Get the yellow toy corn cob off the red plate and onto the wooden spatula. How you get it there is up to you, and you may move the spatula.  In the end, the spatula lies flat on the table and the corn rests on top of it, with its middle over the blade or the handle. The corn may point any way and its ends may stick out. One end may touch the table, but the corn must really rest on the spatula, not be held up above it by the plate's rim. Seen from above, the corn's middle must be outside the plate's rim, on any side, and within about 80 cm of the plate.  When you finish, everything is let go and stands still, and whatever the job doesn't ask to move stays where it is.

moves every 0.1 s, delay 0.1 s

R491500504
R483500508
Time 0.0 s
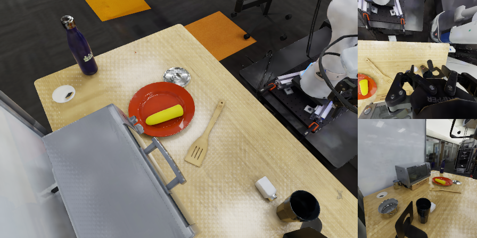C559 R602616315514598487555481419088e662529421

R469500513
R458501518501500501500
R454502519
R452501518502501501500
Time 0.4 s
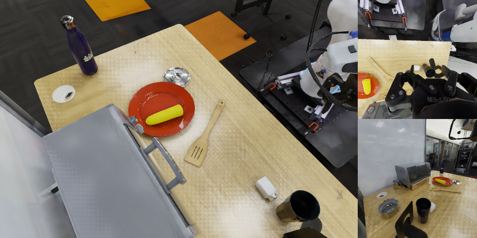C559 R594617320514598486554481418088e661528420

R451500517503501502500
R451500516503501502500
R450500516503500502500
R449501517503500501500
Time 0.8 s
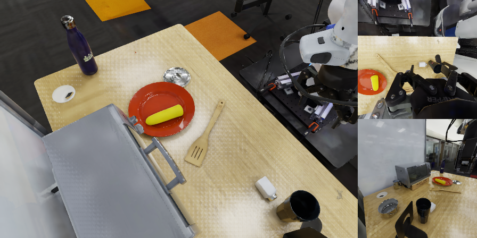C559 R582618325512598487552483416088e657528418

R450501517503500501500
R449502517503500501493
R448503517503501501493
R450503517503501501495
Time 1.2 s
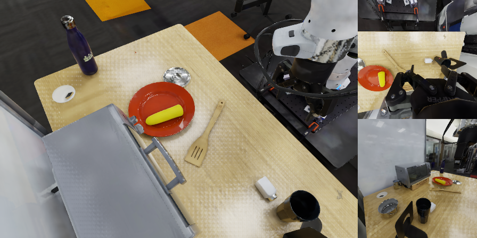C559 R569619331511599489550485415081e652527414

R449504517503500501500
R448504518504500502500
R449504517504500502500
R448505517503501502492
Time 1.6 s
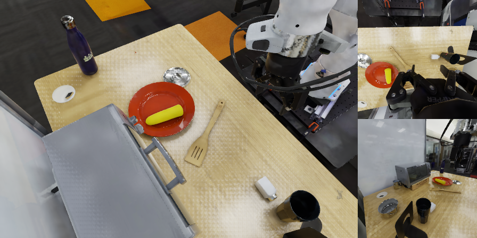C559 R556620336509599491549487413082e646527411

R447506517503501502492
R448506518503500502493
R447508518503500502500
R447509518503500502500
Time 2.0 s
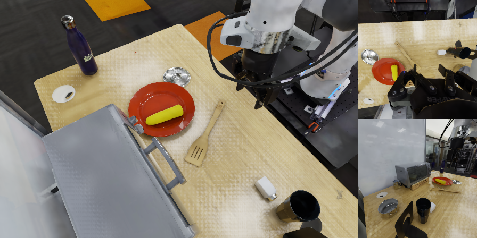C559 R543622342507599492547490412074e639528407

R448509518503500502500
R447510518503501501494
R447511518503501501494
R448511518504500502495
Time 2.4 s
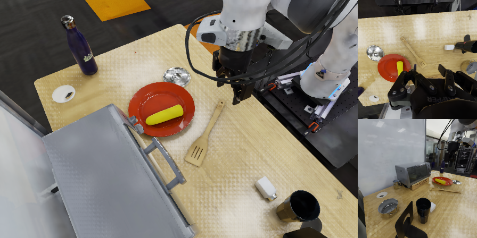C559 R531625347506600493544491411067e631529404

R447513518504500502500
R447515518504500502500
R449515517503500502500
R448518518503501502500
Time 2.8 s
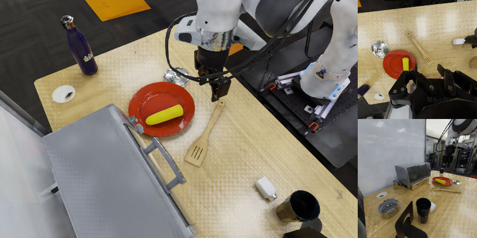C559 R518630352504600496543494410067e623532400

R449520518503501502500
R450520517503500502500
R451523517503500502500
R452526516503500502500
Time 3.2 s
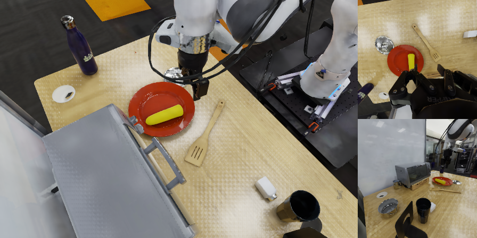C559 R506636357503600497541496409067e614536397

R454527515503501502500
R457532514503500501500
R460535513503500501500
R463536512
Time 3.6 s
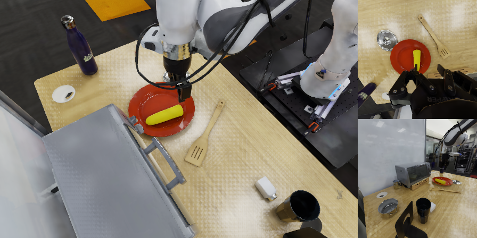C559 R497645361502600500539499408067e605542394

R469536509
R475533506
R480528504501499501500
R483523502
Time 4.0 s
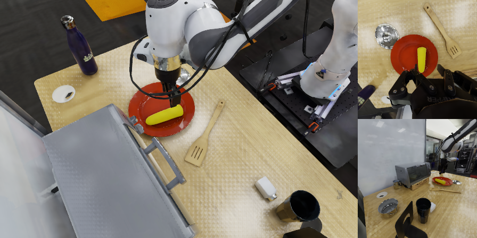C559 R491656364502600502538501408067e599547392

R485518501
R487511501
R488509501
R490507501
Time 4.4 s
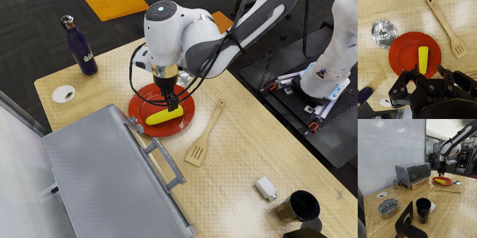C559 R490661364501600502538502408067e596549391

R490508501
R491509501
R491510501
R492509501
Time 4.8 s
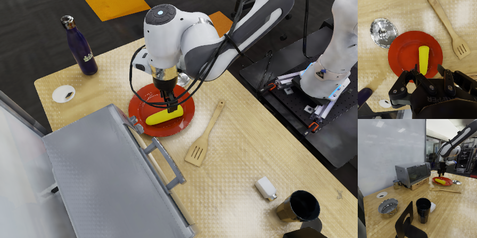C559 R489664364501600503538502408067e595550391

R492506501
R492504500
R492501500
R492500500
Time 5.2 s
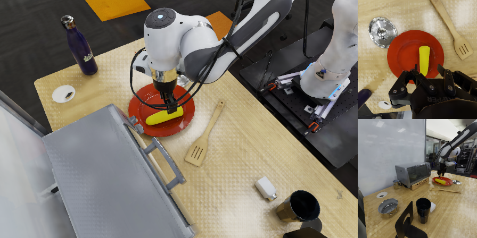C559 R489665364501600503538502408067e594551391

R493500500
R493500500
R493501500
R495501499
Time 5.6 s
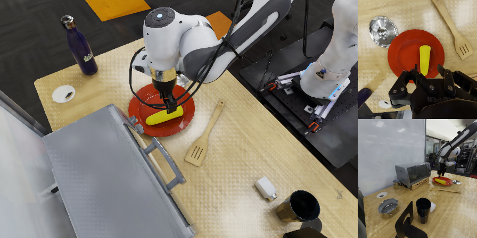C559 R488665365501600503539502408067e594551391

R497501498
R499501498
hold
hold
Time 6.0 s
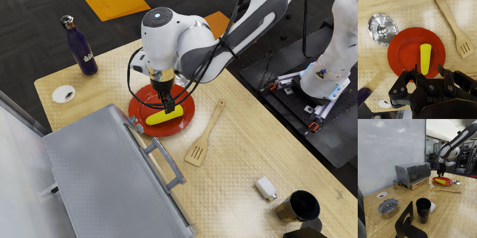C559 R487666364500600502539502408067e593552391

R502499499
R502499500
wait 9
R502499500
R502499500
R502508500
R502517500
R501526501
R499531501
R496532500
